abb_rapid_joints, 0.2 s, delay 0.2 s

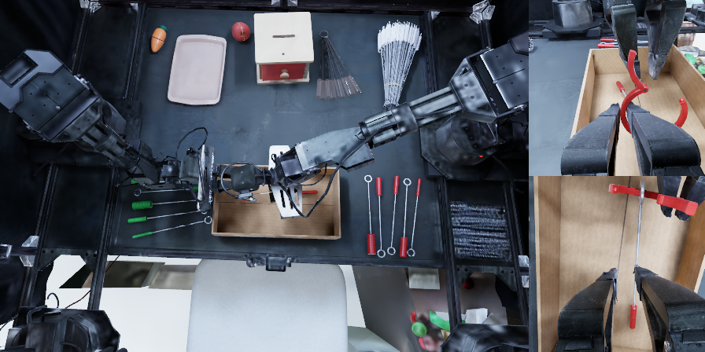R joints 19 22 -3 -1 54 10, -168 11 99, -8 26 -96, 98 17 -4, 13. L joints -38 25 57 -40 -79 6, -139 75 94, 0 -100 -10, -100 0 1, 5. Camera -312 20 831, 25 2 -97, 4 -100 -1
T_ROB_R: MoveAbsJ [19.3,21.7,-2.6,-0.8,53.8,9.7], vmax, fine, tool0;
T_ROB_R: g_MoveTo 13.0;
T_ROB_L: MoveAbsJ [-37.9,24.5,56.5,-40.2,-78.5,6.0], vmax, fine, tool0;
T_ROB_L: g_MoveTo 4.8;

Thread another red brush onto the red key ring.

T_ROB_R: MoveAbsJ [23.8,3.3,21.5,-0.5,55.1,59.5], vmax, fine, tool0;
T_ROB_R: g_MoveTo 14.0;
T_ROB_L: g_MoveTo 0.0;
